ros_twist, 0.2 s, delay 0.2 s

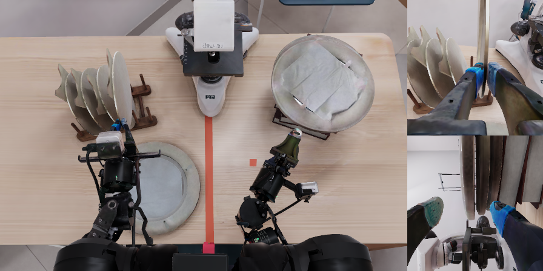R 300 -194 164, 86 -52 1, 1 0 -100, 51. L 321 181 226, 99 5 -15, 6 -100 3, 3. Camera 7 3 998, 34 1 -94, -2 -100 -1

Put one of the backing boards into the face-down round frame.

right_twist: {linear: {x: 0.000, y: 0.000, z: 0.000}, angular: {x: 0.00, y: 0.00, z: 0.00}}
right_gripper: {position: 0.051}
left_twist: {linear: {x: -0.097, y: -0.036, z: -0.028}, angular: {x: 0.67, y: 0.01, z: -0.26}}
left_gripper: {position: 0.000}
